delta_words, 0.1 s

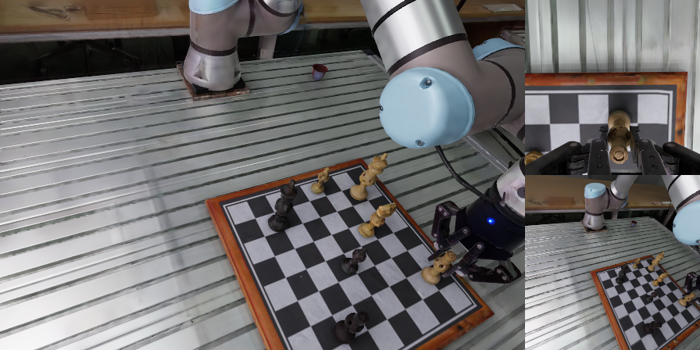R 367 432 232, 0 100 0, 42 0 -91, 25. Camera 500, 12 74 66, 99 -16 0

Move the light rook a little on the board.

R up 15 away 1 tipaway 0 close 25
